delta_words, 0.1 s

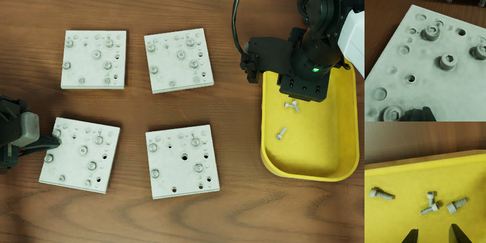R 192 606 259, 2 100 1, 24 -1 97, 19. L -212 664 169, 80 60 9, 16 -7 -98, 0. Camera 712, 2 95 30, 100 -2 0

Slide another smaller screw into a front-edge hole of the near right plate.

R right 11 down 27 near 1 tipnear 2 ccw 4 tipright 4 close 1 L left 2 down 12 near 6 tipnear 2 cw 1 tipleft 2
